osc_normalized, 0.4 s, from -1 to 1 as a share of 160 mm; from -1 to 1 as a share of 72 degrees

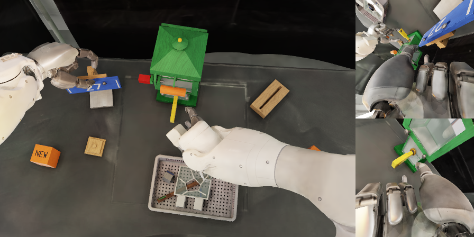R 522 -10 66, 80 43 -42, 46 2 89, 44, tips -52 -67 200, -49 -121 200, -25 -77 96, -5 -80 91, 13 -87 82. L 599 240 184, 2 -47 -88, 100 -3 4, 33, tips -47 74 196, -45 116 196, -25 77 98, -4 79 93, 14 85 83. Camera 237 13 950, 30 0 -95, 1 -100 0

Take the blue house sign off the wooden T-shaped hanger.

[0.000, 0.002, 0.001, 0.000, 0.000, 0.000, 0.02, 0.000, 0.000, 0.000, 0.000, 0.000, 0.000, 0.000, 0.000, 0.000, 0.000, 0.000, 0.000, 0.000, 0.000, 0.000, -0.011, 0.150, -0.081, 0.024, 0.008, 0.031, 0.24, 0.000, 0.000, 0.000, 0.000, 0.000, 0.000, 0.000, 0.000, 0.000, 0.000, 0.000, 0.000, 0.000, 0.000, 0.000]
